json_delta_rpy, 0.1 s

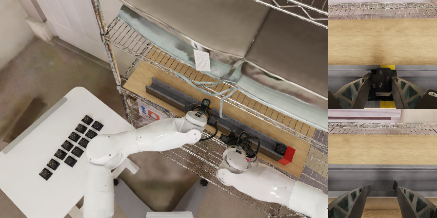R 404 -317 239, 70 -40 -58, -50 -86 -1, 40. L 521 -176 244, 62 -36 -70, -50 -87 1, 30. Camera 72 22 1206, 43 -2 -90, 0 -100 2

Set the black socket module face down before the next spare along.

{"left": {"position": {"x": 6.5, "y": 11.9, "z": -0.1}, "grip": 0.32}}
